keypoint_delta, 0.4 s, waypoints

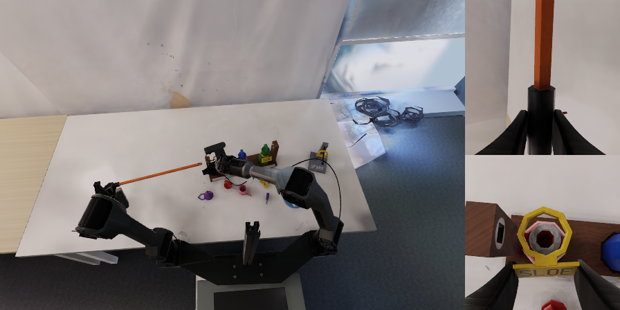R -77 919 500, -17 88 45, 93 -1 36, 47. L -524 912 401, -14 43 89, 12 90 -42, 20. Camera 1031, -2 86 52, 100 3 0

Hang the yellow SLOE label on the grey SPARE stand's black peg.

R657478480500487524473460547 L500500500497481509502518492
